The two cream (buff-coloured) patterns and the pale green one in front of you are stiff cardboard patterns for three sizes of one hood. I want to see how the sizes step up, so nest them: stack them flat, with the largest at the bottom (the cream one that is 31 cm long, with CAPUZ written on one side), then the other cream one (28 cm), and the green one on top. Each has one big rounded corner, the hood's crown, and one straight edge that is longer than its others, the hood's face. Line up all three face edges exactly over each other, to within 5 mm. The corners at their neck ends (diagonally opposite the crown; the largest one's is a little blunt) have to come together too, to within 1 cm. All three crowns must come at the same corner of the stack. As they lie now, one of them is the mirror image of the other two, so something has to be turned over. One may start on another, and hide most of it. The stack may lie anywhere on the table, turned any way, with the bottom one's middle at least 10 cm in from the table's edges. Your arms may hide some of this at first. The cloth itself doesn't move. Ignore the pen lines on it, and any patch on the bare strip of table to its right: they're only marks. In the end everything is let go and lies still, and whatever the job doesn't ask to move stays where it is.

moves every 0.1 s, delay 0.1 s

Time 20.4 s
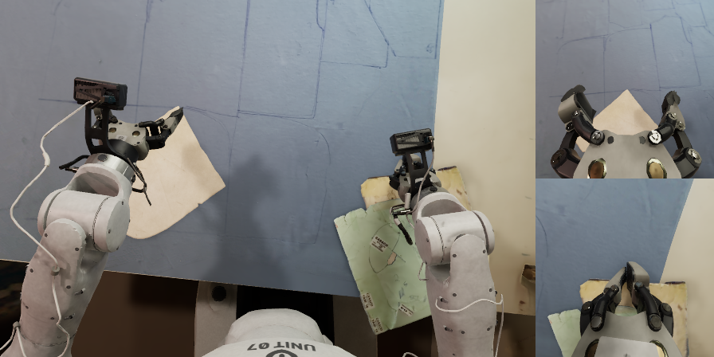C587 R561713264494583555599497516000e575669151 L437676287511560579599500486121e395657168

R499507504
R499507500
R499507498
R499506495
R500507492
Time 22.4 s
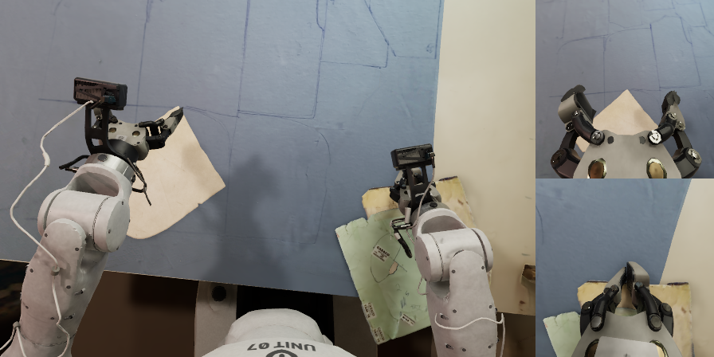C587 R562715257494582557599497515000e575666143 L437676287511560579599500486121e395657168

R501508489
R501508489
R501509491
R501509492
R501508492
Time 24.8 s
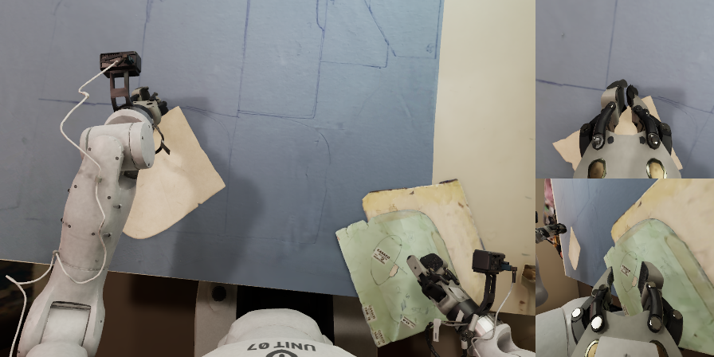C587 R566703207457561566568570479044e557631105 L427714297492585552599504510000e407660189

R521504428492517517500 L501504499
R520505428492516517500
R519505428492516517500
R516510437492514515500e494488498
R514517446493511513500e495503501
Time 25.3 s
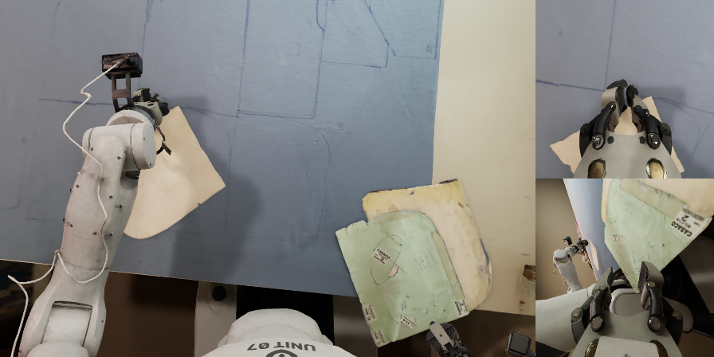C587 R573704177458555572538583459044e552616100 L427715297492585552599504510000e407661189

R509527471497507508500
R504536488498503503500
R499530500
R499521502e498522507
R499510501e497513504
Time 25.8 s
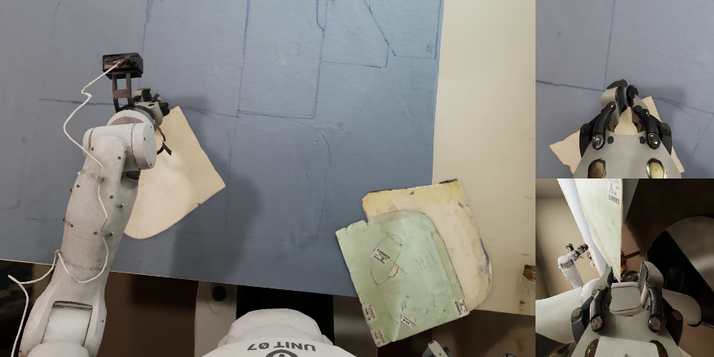C587 R575718166458554573526584452044e553623101 L427715297492585552599504510000e407661189

R500504501
hold
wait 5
L500502500
L500504500
L500506499
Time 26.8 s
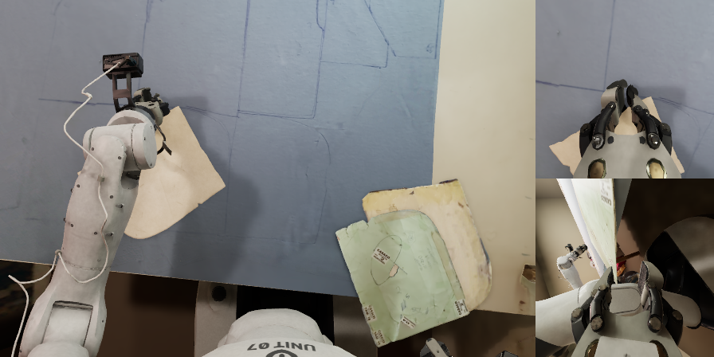C587 R575719166459554573526584452044e552625102 L427716297492585552599504510000e407661189

L500507499
L500507499
L500507499
L500507499
L500507499
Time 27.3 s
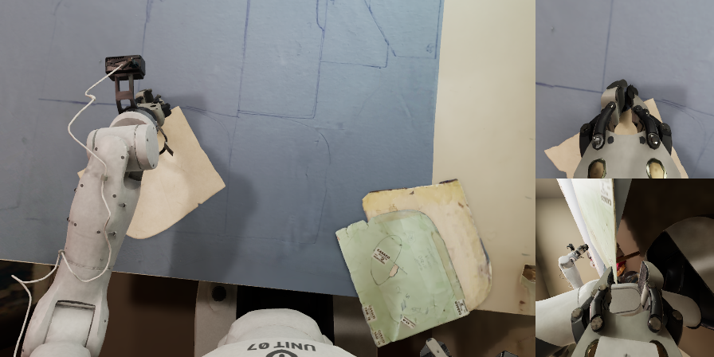C587 R575719166459554573526584452044e552625102 L427718297492585553599504510000e408661188

L500500500
L500500500500500500500
hold
hold
hold
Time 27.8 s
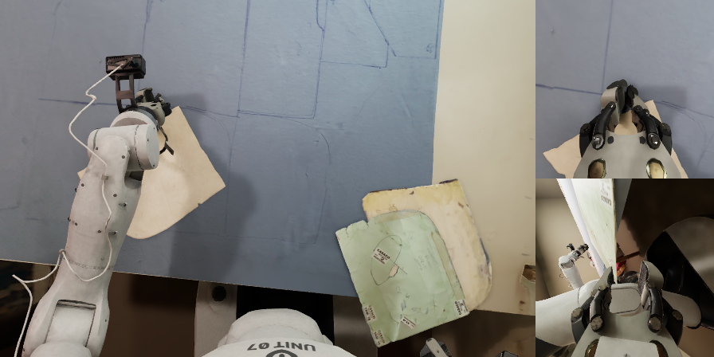C587 R575719166459554573526584452044e552625102 L427718298492584553599504510000e408661188

hold
L500502498
L501504497
L502506494
L503507491
L503508488
L504509486
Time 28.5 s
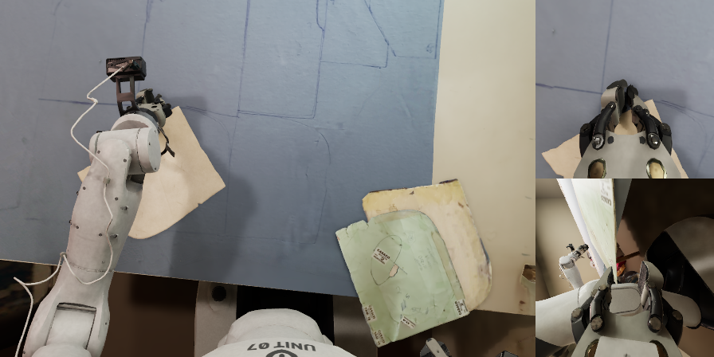C587 R575719166459554573526584452044e552625102 L427718297492583555599504510000e408662187

L504509485
L503509484
L503509484497500500500
L503509484497500500500
L504509484497500500500
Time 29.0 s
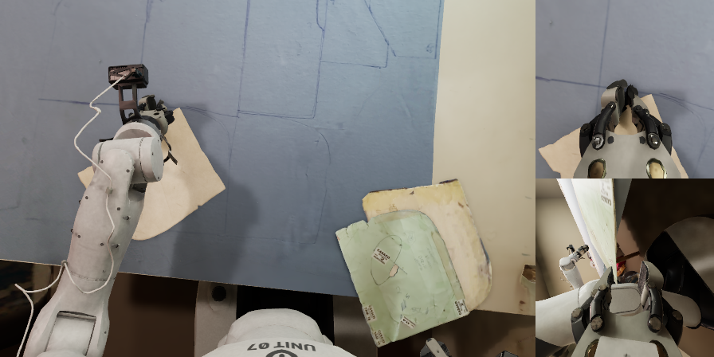C587 R575719166459554573526584452044e552625102 L428718294491583556599504510000e407662184

L504509484497500499500
L504509484497500499500
L503509484497500500500
L503509484497500500500
L504509484497500500500
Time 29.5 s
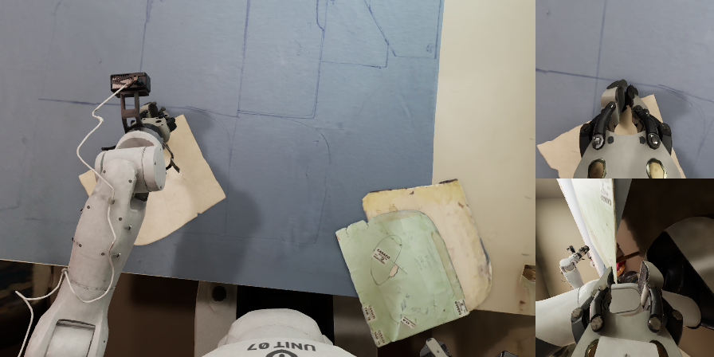C587 R575719166459554573526584452044e552625102 L429718290491582556599503510000e407662180

L504509484497500500500
L504509483497500499500
L504509483497501499500
L504509484497500500500
L504509484496500500500
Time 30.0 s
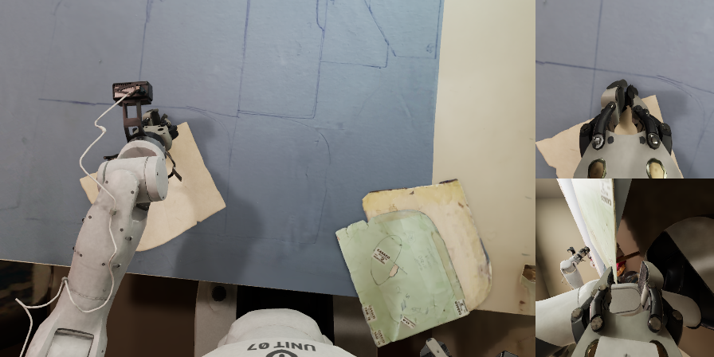C587 R575719166459554573526584452044e552625102 L431718286491582556599504510000e406662176

L504509483496500499500
L504508483497500499500
L504508484
L503508485497500500500
L503508485497500500500
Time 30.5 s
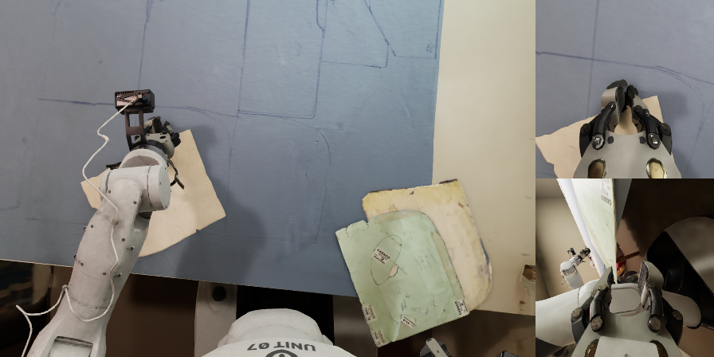C587 R575719166459554573526584452044e552625102 L432718282492583556599503510000e406662174

L503509487497500500500
L503508487497501500500
L504508486497501500500
L503508487497500499500
L502508490497500499500
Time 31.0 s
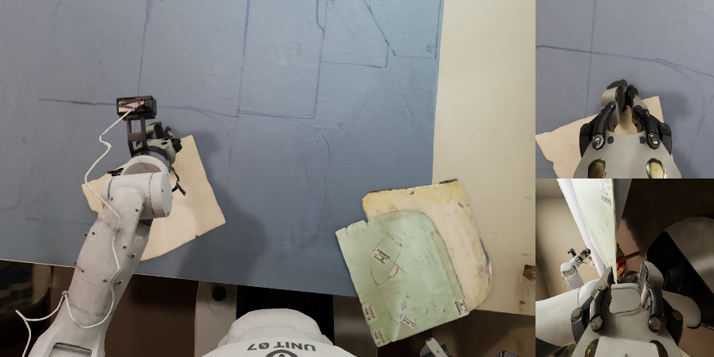C587 R575719166459554573526584452044e552625102 L432718279492583556599504510000e405662171

L501508492497500500500
L501508492497500500500
L501508492497500500500
L501508492497500499500
L501508492497500499500
L501508492497500500500
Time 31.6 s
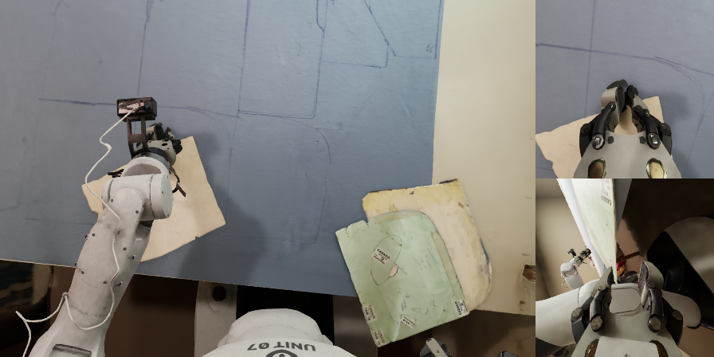C587 R575719166459554573526584452044e552625102 L433718279492583556599503510000e405662171

L501508492497500500500
L501508492497500500500
L501508492497500500500
L501508492497500500500
L502508491497500499500
L502508490497500499500
L502508487497500500500
L503508484497500500500
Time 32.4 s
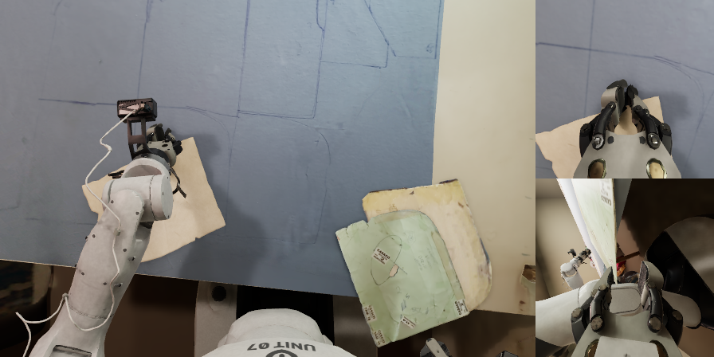C587 R575719166459554573526584452044e552625102 L433718278492583556599503510000e405662170

L504508483497500500500
L504508483497500499500
L504508483497500499500
L503508482497500500500
L503508482497500500500
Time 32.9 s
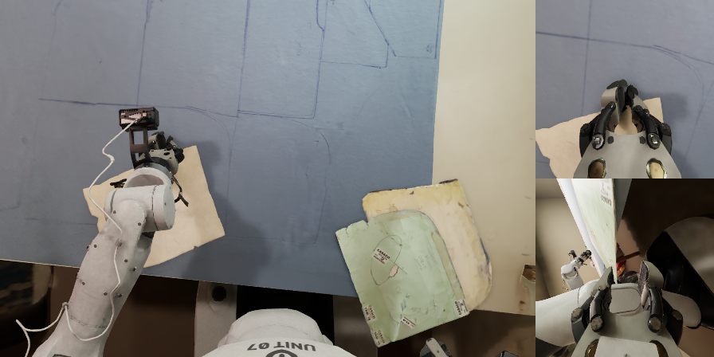C587 R575719166459554573526584452044e552625102 L434718273491583556599503510000e404662166

L503508483497500500500
L504508483497500499500
L504508483497501499500
L504508482497500500500
L503508482497500500500
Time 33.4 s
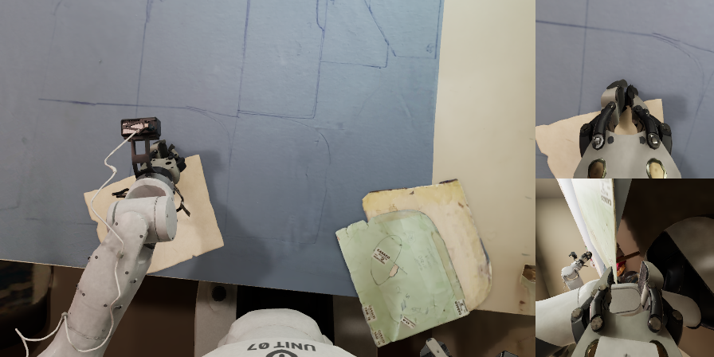C587 R575719166459554573526584452044e552625102 L435718269491582556599504510000e404661163

L504508483497500499500
L504508483496500499500
L503508482496500500500
L503508482497500500500
L504508483
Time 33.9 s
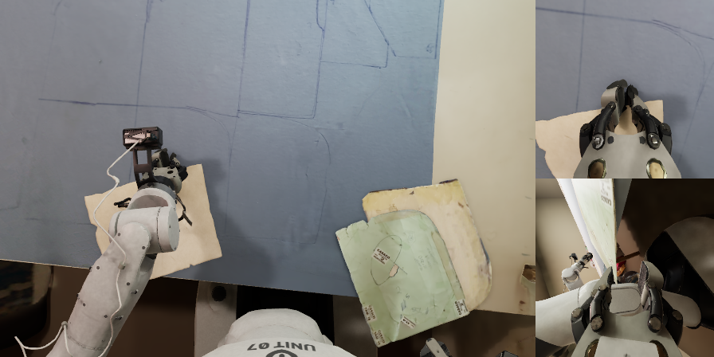C587 R575719166459554573526584452044e552625102 L436718265491583556599503510000e403660159

L504508483497501500500
L504508482497501500500
L504508482497500499500
L504508482497500499500
L504508482496500500500
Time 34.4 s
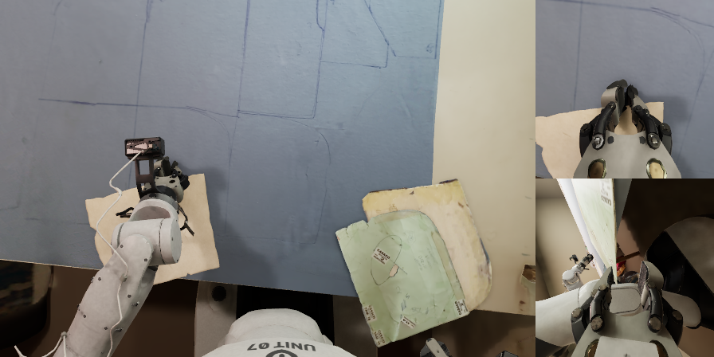C587 R575719166459554573526584452044e552625102 L437718260492582556599503510000e403659155

L503508482496500500500
L504508482497500499500
L504507482497500499500
L503508482497500500500
L500500500500500500500
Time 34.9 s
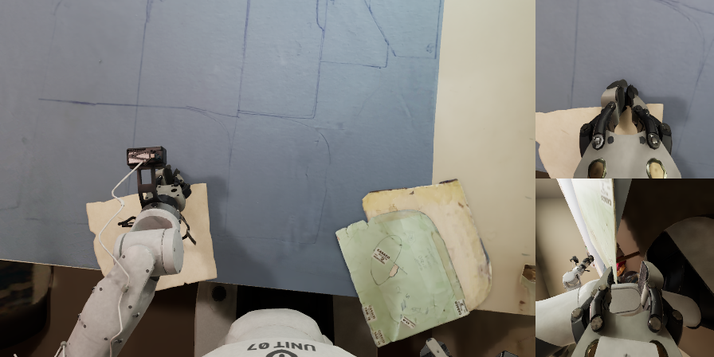C587 R575719166459554573526584452044e552625102 L437718256491582556599503510000e402658152

L500500500
hold
hold
hold
hold
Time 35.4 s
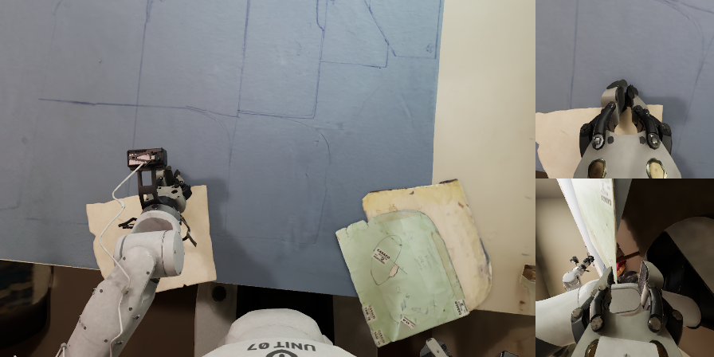C587 R575719166459554573526584452044e552625102 L438718255492582556599503510000e402658152

L499502498
L500503497
R494500510502500501500 L501503495
R489500521503500502500 L501504493
R483499531502500502500 L502504491
R481499533 L502504490
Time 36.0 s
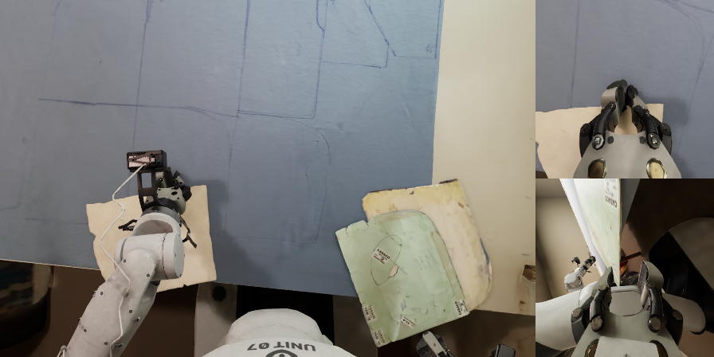C587 R572719173458552574524585454044e551627103 L438718255491582557599503510000e402657150

R484498526502500500485 L502490490499499499514
R490498517502500500485 L501476491500498499506
R495487508505500503479 L498469488506492494508
R497475505509500506487e510491495 L496472480511486489500e523486450
R498470501510499507483e512488494 L494486465512480484516e542475428
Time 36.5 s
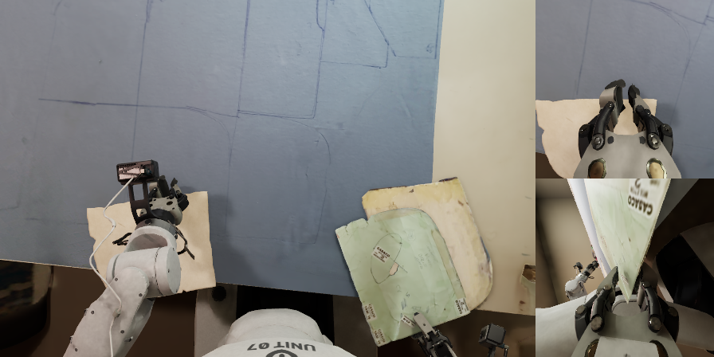C587 R568715181457546577522589459024e549629104 L438710249492580560598496518007e403653142

R497470499510499507488 L493495458514477480513
R496471501510500507485 L489500454514477479521
R496472502510500507490 L488500453513478479515
R497473501506499504493 L488500450512478478518
R498475499501499501494 L490502447512478477511
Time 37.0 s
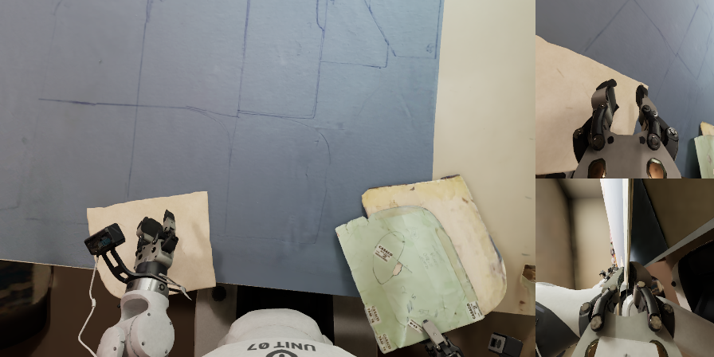C587 R567699183452525584511597478007e553624102 L435704230495562578572448546037e426631110

R493475509500497500495 L492504438512478476508
R488477519501496501495 L494505432511479475500
R480487535502494501495 L495506427511479475500
R475497545502492502495 L497505427511480475500
R471498552504491503495 L499511433510483477500
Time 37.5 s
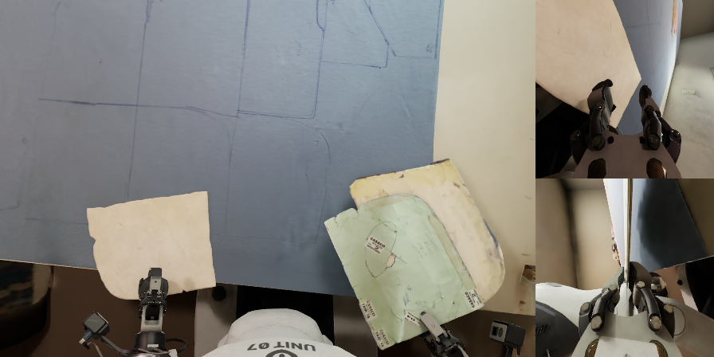C587 R562692192447525581512597478007e554623102 L432703203491547588525416548044e437611100

R471498553504490503495 L499515442509486479500
R470499552503490503495 L500526464506492487500
R470498552504491503495 L501536484503497494500
R465498547503492502495 L501530499502499497500
R460498543502492502495 L501522503
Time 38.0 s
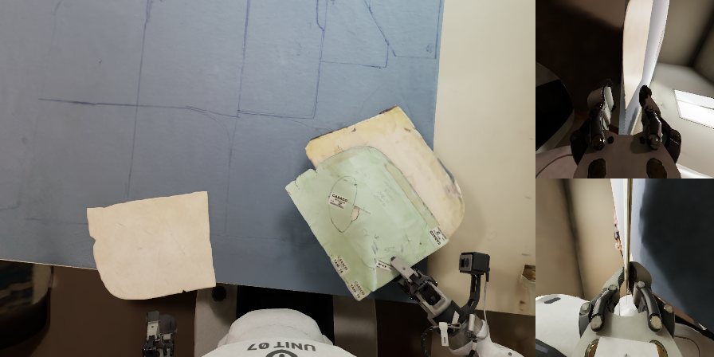C587 R548694217433520572511598482007e561641110 L430713182486541590494409540044e434613101

R455497539502492502495 L500510503
R454497537502492502495 L500503503
R453498536501492503495 L500499502
R453498536500493502495 L500499502
R457499533500494502495 L500499502
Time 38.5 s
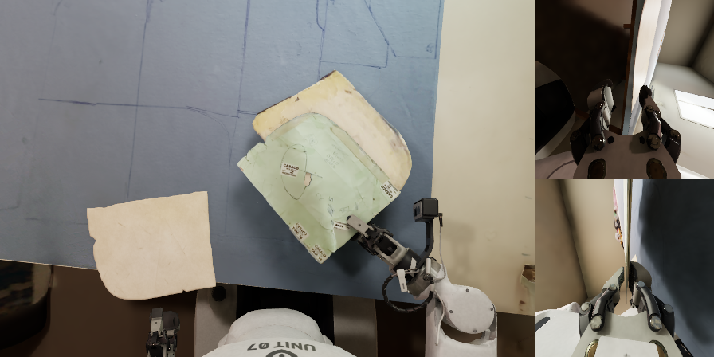C587 R527695236424519562511598483007e562656123 L430717183487541590493409540044e434617102

R462501530501494502495 L500499502
R476508520501496502495 L500500502
R487512511
R495513504
R497509502
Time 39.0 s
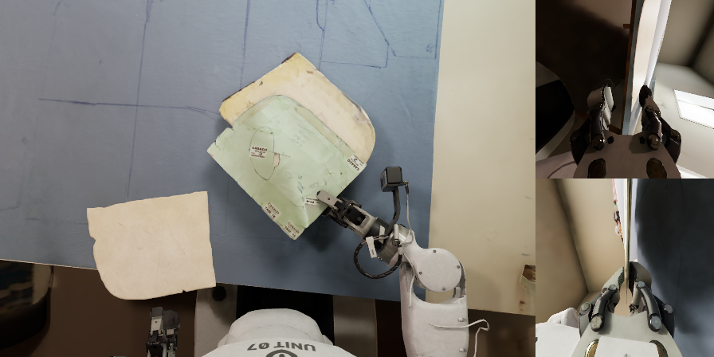C587 R514700247420517557510598484007e561665135 L430717183487540591493408540044e434617102

R499503501
hold
R499498501
R499498501
R499498501
R499498501
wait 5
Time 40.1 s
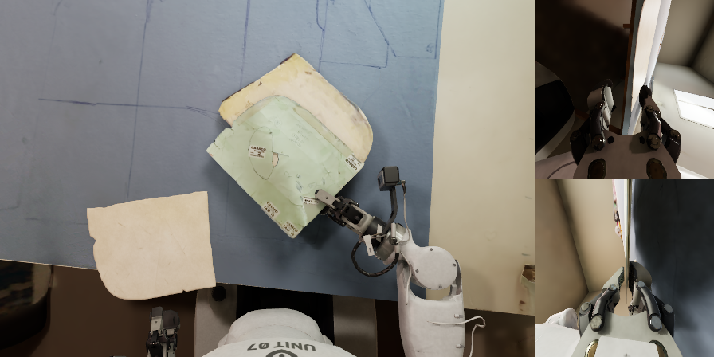C587 R514701247420517557510598484007e561665136 L430717183487540591493408540044e434618102

hold
R509504500499500499495
R518507499498500498495
R516510499498500498495
R507510499
R501508499
R500506499
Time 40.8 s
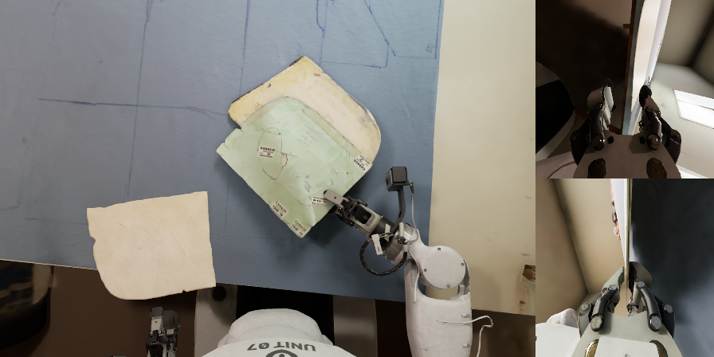C587 R519704247420519557511598483007e562665136 L430717183487540591493408540044e434618102

R501508499497500493514
R501511498494500487506
R501509497492499485511
R500508497492499485505
R500507498493499485512
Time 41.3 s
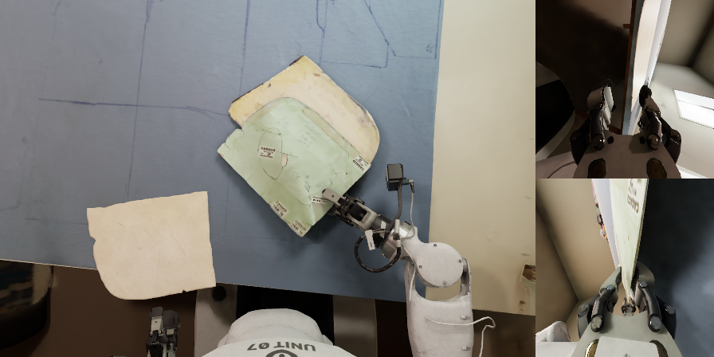C587 R519708247426540554529592472018e564665136 L430717183487540591493408540044e434618102

R499507498493498485509
R499507499493498485514
R499506501493498485510
R506503495496499491506
R514499490
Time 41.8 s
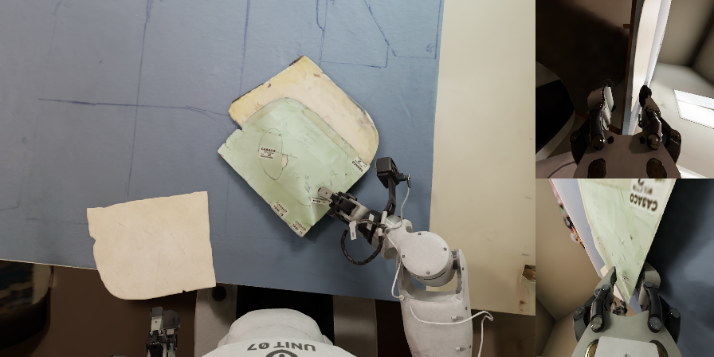C587 R519711246436561546549579463034e567666138 L430717183487540591493408540044e434618102

R524503482
R529504479
R528498480
R525492482
R515495489
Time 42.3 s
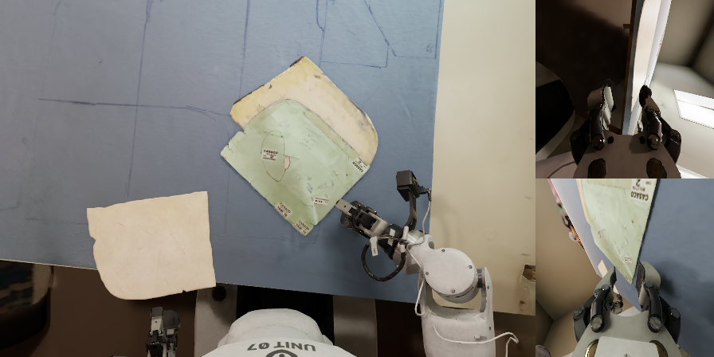C587 R530708238436562546549579463035e571661131 L430717183487540591493408540044e434618102

R507501494
R502503497
R501502497
R501502497
R502503497
R502502498
R501502499
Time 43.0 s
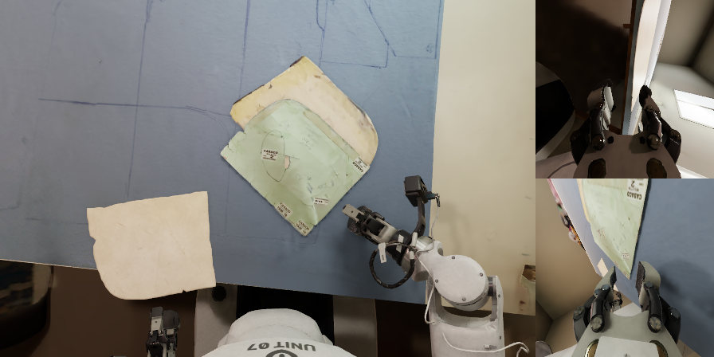C587 R532708237437562546550578463035e572660129 L430717183487540591493408540044e434618102

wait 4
R497488502502498500500
R494476504505497500500
R484477513516491499491
R475486519524485498491
R468498523529484497485
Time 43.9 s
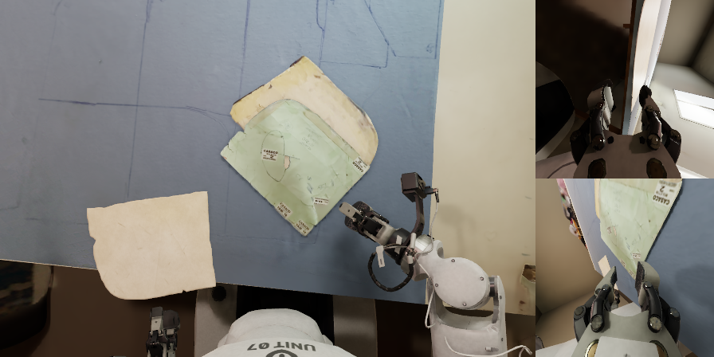C587 R527702240433557549554581480030e573660131 L430717183487540591493408540044e434618102

R466503526532484497490
R464506525533485497486
R465506527534486496490
R462505528531488492491
R459503532529491489500
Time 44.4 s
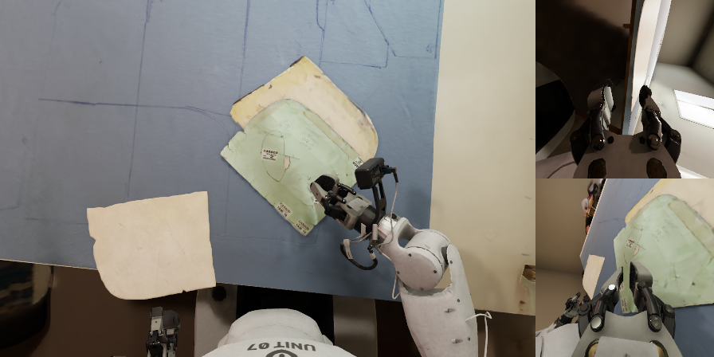C587 R511703253424534555560568541008e573666143 L430717183487540591493408540044e434618102

R452497539521492481494
R449496544512494473500
R445487550508493470500
R443486550506491469500
R444486550504489470500
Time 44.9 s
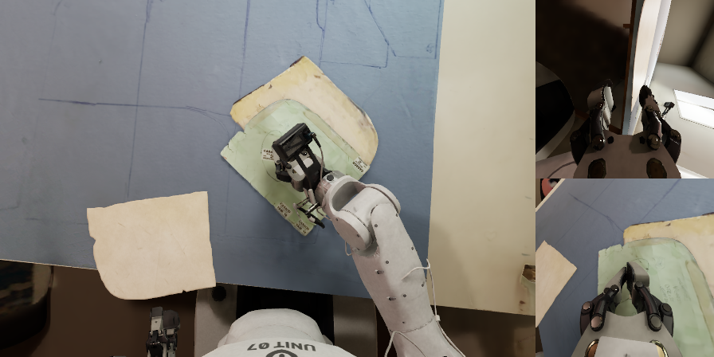C587 R487705276438558553574520564000e560672169 L430717183487540591493408540044e434618102

R445489548502489471500
R460501537501491480500
R473512525501493488500
R490521512500497494500
R494515504
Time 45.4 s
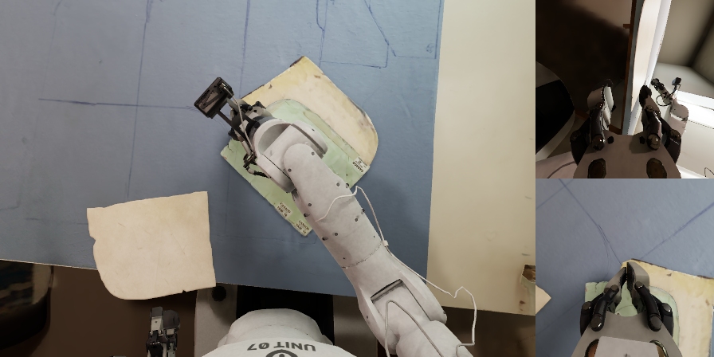C587 R471709291453575546568497573000e546668197 L430717183487540591493408540044e434618102

R498507501
hold
R499498501
R499498501
R499498501
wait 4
R499502500
R500505500
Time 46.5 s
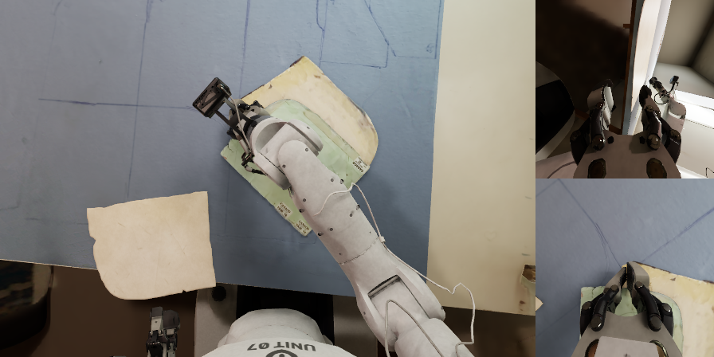C587 R470711292453575546567497574000e545667198 L430717183487540591493408540044e434618102

R500507499
R500507499
R501508499
R501508499
R501508499
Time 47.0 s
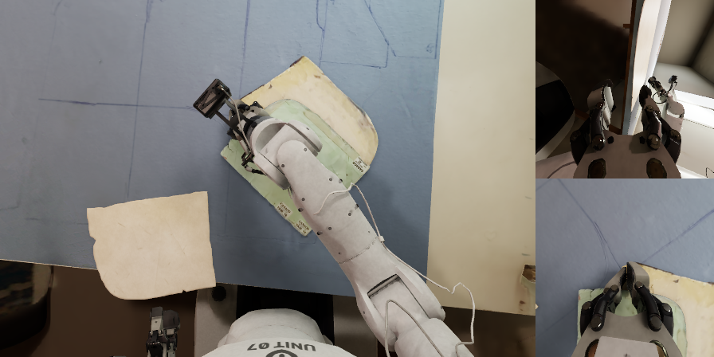C587 R470714292453575546567497574000e545667198 L430717183487540591493408540044e434618102

R500508499
R500500500
R500500500500500500500
hold
hold
